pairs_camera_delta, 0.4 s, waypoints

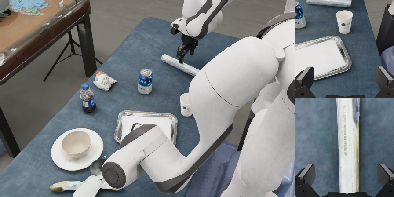R 191 -200 1556, -2 71 70, 64 -53 55, 85. L 30 141 1054, 34 -13 93, 90 32 -29, 85. Camera 1035, 0 -71 -70

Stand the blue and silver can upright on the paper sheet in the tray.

R: position x=-47 y=-22 z=-76 rotation rx=+0.0 ry=+0.2 rz=-1.3 grip=+1 | L: grip=-1
